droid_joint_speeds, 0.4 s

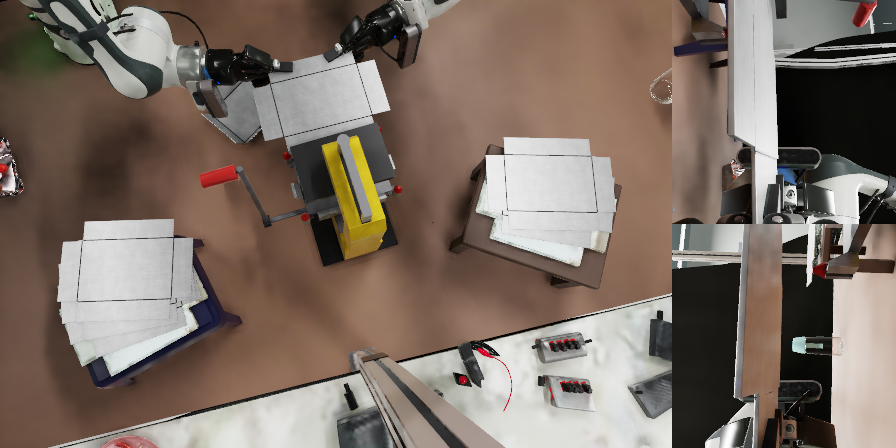R joints 27 12 16 -150 146 107 -86, 336 -26 219, 26 97 2, 4 1 -100, 3. L joints -20 7 -22 -158 -152 104 88, 331 71 219, 36 -93 3, -6 1 100, 3. Camera 872 -43 1078, -20 5 -98, 23 97 0

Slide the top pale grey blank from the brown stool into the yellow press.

[-0.10, 0.32, -0.15, 0.53, -0.37, 0.10, 0.25, 0.99, 0.10, 0.28, 0.15, 0.44, 0.24, 0.13, -0.11, 1.00]
